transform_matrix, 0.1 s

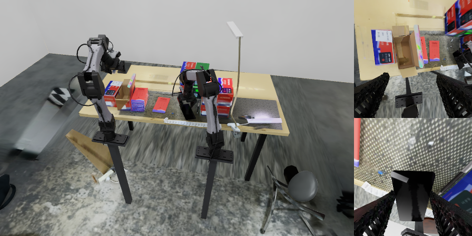R 322 -94 53, -5 6 -100, 46 -88 -8, 69. L 279 329 296, 44 -18 -88, -5 -98 17, 94. Camera -817 -261 976, 73 15 -66, 20 -98 0
right matrix: 0.884 0.464 -0.046 0.322 0.467 -0.882 0.063 -0.094 -0.011 -0.077 -0.997 0.053; gripper: 0.069
left matrix: 0.899 -0.051 0.436 0.279 0.031 -0.984 -0.178 0.329 0.437 0.173 -0.882 0.296; gripper: 0.094

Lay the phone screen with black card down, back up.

right matrix: 0.897 0.441 -0.039 0.323 0.436 -0.867 0.240 -0.077 0.072 -0.232 -0.970 0.110; gripper: 0.058
left matrix: 0.909 -0.096 0.405 0.282 0.058 -0.934 -0.353 0.297 0.412 0.345 -0.843 0.295
